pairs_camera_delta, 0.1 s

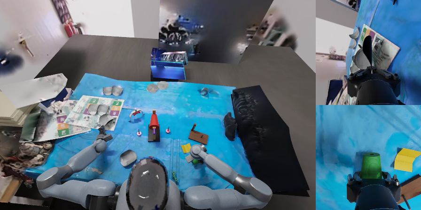R 340 445 1183, 28 47 84, -44 -71 55, 70. L -510 194 1330, -26 -40 88, 28 84 46, 4. Camera 1242, 3 -62 -79

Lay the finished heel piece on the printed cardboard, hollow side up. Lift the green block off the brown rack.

R: position x=+0 y=+1 z=+2 rotation rx=+0.1 ry=+0.4 rz=-0.3 grip=-15 | L: position x=+0 y=+2 z=+3 rotation rx=+0.0 ry=+0.1 rz=-0.1 grip=-4
